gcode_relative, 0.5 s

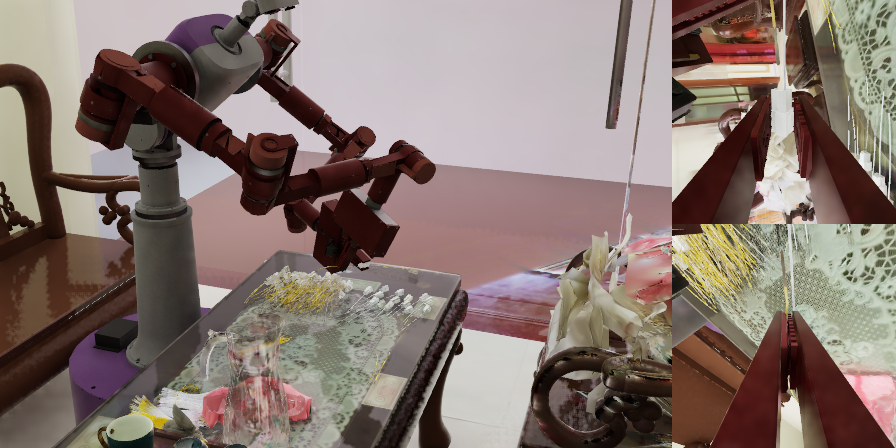R 411 -122 167, -41 -8 -91, 77 -57 -29, 0. L 438 -59 150, 81 -52 -26, -22 14 -97, 14. Camera 959 -1676 866, -32 88 -34, 94 34 0

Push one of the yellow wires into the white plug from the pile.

T1 G91 G1 X13.3 Y-4.5 Z-1.9 A0.0 B-0.2 C0.3 S0.0
T2 G91 G1 X0.0 Y0.0 Z0.0 A0.0 B0.0 C0.0 S0.0
